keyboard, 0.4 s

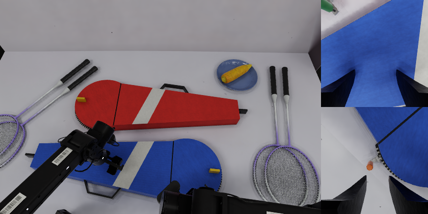R 70 762 96, -11 98 14, 72 -1 69, 35. L -197 815 261, 5 99 12, 90 0 -44, 69. Camera 880, 0 85 52, 100 0 0

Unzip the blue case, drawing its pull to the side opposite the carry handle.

R> a10 s6 q1
